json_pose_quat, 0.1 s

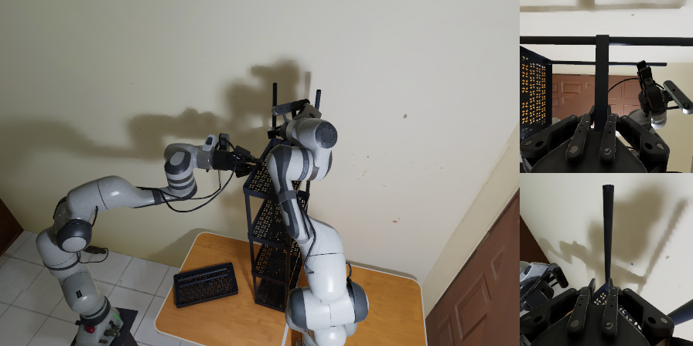R 425 -257 873, 77 44 -47, 50 -86 2, 32. L 337 -201 771, -4 -100 0, 0 0 100, 28. Camera -585 -351 1545, 74 12 -66, 15 -99 -1
{"right": {"position": [0.425, -0.257, 0.873], "rotation": [0.127, -0.826, -0.228, -0.499], "gripper": 0.032}, "left": {"position": [0.337, -0.201, 0.771], "rotation": [0.708, 0.706, -0.014, -0.014], "gripper": 0.028}}

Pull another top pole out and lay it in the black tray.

{"right": {"position": [0.434, -0.259, 0.870], "rotation": [0.129, -0.827, -0.223, -0.499]}, "left": {"gripper": 0.000}}
